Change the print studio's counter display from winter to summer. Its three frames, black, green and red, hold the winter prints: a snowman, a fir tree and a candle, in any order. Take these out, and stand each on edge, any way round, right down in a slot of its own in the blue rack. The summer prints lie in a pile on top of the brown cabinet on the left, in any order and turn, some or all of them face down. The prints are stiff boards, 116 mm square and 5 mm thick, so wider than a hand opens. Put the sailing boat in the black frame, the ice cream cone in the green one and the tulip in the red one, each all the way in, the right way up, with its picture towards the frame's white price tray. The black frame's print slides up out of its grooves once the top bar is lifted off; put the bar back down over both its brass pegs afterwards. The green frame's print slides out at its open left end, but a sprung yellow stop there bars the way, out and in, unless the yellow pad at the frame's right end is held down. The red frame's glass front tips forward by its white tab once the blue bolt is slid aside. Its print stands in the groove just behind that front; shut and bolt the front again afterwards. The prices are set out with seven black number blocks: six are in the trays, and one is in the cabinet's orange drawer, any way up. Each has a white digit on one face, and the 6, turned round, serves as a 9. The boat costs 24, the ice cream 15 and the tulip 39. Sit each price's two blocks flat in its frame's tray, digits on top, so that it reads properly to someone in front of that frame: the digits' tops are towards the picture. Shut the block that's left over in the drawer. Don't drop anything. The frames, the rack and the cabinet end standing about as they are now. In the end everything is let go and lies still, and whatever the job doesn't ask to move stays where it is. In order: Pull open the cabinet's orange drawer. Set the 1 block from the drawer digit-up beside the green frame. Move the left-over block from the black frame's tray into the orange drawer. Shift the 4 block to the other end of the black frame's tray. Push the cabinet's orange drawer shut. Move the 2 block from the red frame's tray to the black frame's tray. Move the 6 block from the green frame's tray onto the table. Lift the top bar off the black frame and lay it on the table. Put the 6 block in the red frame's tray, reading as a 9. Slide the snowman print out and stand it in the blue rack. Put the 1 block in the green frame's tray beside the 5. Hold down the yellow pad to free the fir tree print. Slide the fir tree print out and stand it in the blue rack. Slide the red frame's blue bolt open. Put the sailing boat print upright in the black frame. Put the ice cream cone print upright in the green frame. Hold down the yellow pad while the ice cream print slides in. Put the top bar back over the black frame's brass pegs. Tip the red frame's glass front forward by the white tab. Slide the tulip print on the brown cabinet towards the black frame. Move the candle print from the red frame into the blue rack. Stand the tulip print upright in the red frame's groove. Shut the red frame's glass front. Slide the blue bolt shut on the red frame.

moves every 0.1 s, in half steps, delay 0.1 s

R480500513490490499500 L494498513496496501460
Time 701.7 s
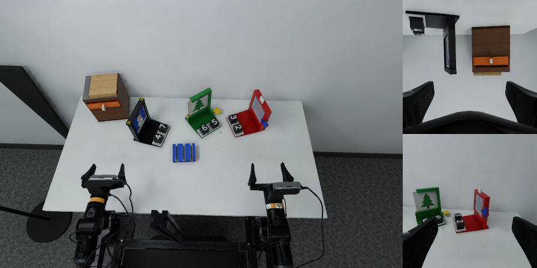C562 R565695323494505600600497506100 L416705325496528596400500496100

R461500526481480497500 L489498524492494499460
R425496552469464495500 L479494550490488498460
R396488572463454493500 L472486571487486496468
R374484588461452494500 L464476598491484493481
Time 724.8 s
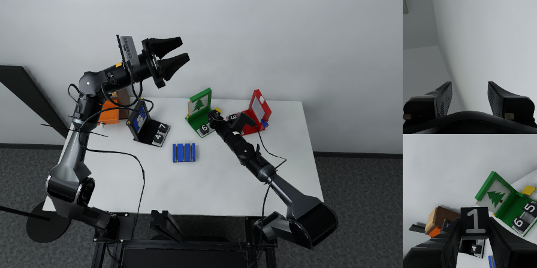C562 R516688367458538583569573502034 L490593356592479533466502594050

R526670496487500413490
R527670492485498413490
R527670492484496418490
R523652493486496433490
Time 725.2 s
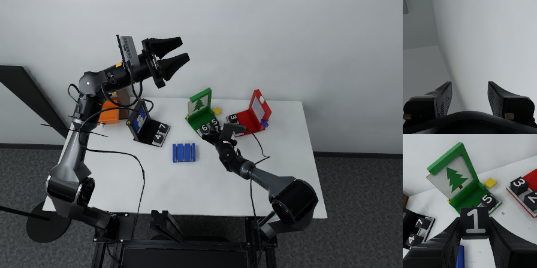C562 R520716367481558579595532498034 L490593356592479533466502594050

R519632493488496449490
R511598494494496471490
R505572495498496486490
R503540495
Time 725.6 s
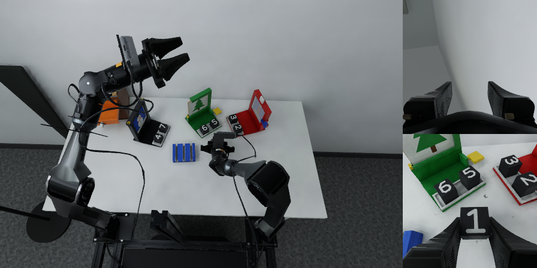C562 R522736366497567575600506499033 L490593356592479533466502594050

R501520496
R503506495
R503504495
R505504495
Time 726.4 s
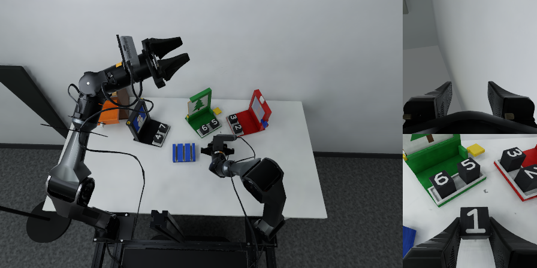C562 R523740366497566575600504500033 L490593356592479533466502594050

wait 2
R500512500 L495526509491496507500
R500524500502502500490 L490556518480492513500
R500532500 L482602531465484525500
R500532500 L476636540454478533500
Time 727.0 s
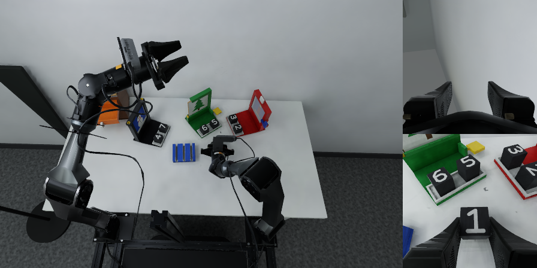C562 R523742366498566575600504500033 L489598358592485537464507593050

R500520500 L469656547449474536500
R500508500 L465662548449472536500
L463662548450470534500
L461660548454468533500
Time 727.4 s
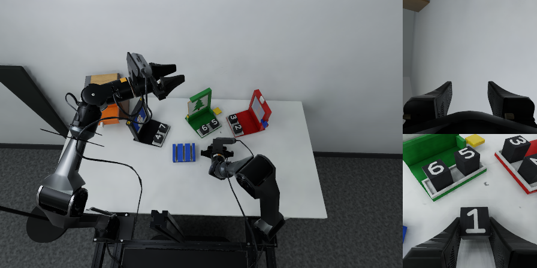C562 R523746365498566575600504499033 L485623364586516548450523583050

L457656549458466533500
L457654549463466534500
R500500500500500500519 L456654547465466534500
R500500500500500500519 L458656545467466533500
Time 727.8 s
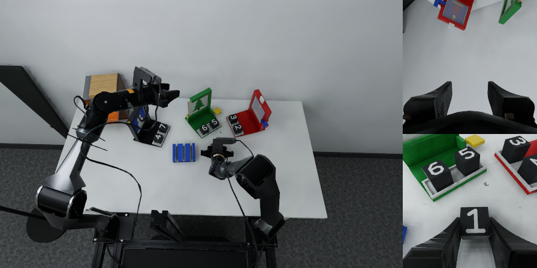C562 R523746365498566575600504499034 L479650371571544554431529566050

R500500500500500500516 L459664549467466535500
L459666551469468537500
R500478500 L457666549473470536500
R500454500 L456664547477470536500
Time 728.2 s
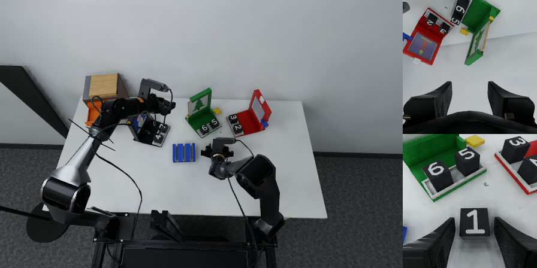C562 R523745366498566575600504499051 L472676377550568554416525548050

R500440500 L458660547481472535500
R498438498 L458658547483476535500
R474446514498494514500 L456658545487482532500
R452452527496490527500 L454656543488486530500
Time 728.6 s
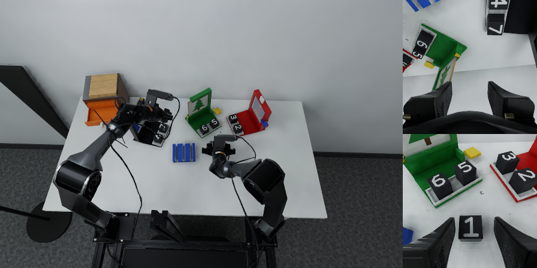C562 R523737366498565576600503499051 L464707385524584549405510531050

R428448543494484541500 L461638536493492523500
R415442555491482548500 L466620531498498516500
R423446550490482544500 L479590523501500508500
R437454538491486536500 L491570520
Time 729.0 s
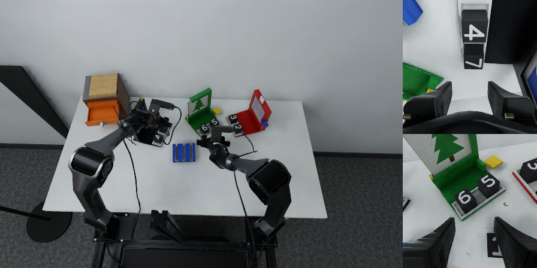C562 R512730373478566572596526506051 L458728388514589544404502527050

R463470520495490521500 L498540514
R479482509498494512500 L501520510
R489490506499498506500 L501508508
R493490505 L499506508
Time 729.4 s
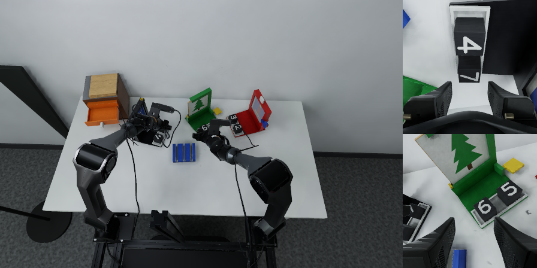C562 R508728375470566569594533508051 L458732388514588545404501527050

R493490505 L499506508
R493492505 L501506508
R494494503 L501506506
R498496502 L501504504
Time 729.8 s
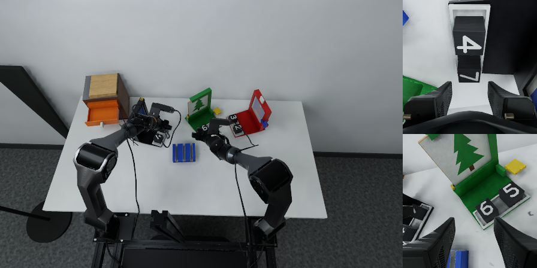C562 R507727376470565569594534509051 L458733389514588545404501527050

hold
hold
hold
hold
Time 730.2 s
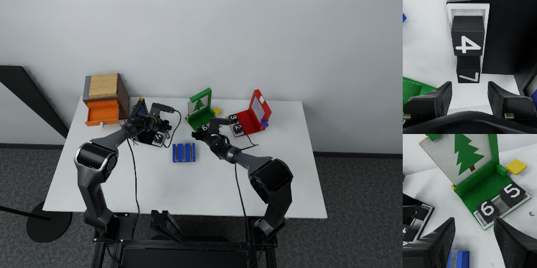C562 R507727376469565569593535509051 L458733389514588546404501528050

L500518500
L502538500
L502550500
L502556500
L500536500
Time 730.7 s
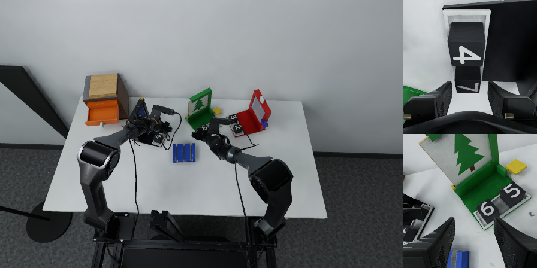C562 R507727376469565569593535509051 L458739390514588546404500528050

L500516500
hold
hold
hold
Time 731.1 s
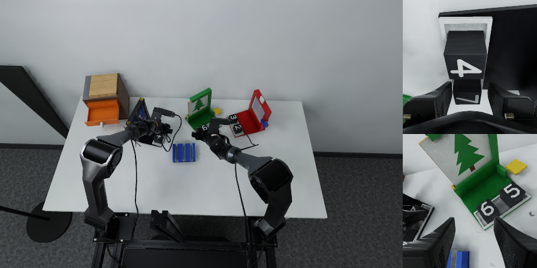C562 R507727376469565569593535509051 L458742390514588546404500528050

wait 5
L500498500500500500460
L500498500500500500460
L500498500500500500465
L498500498500500500467
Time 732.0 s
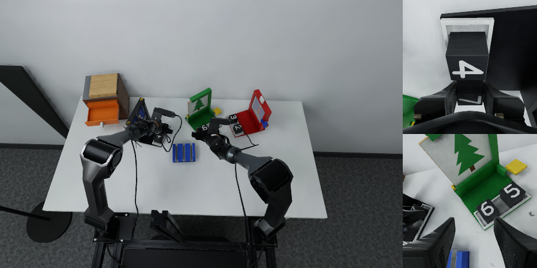C562 R507727376469565569593535509052 L458742390514588546404500529034

L498500498500500500467
L498500500500500500467
L498476498
L498450498
L499424496
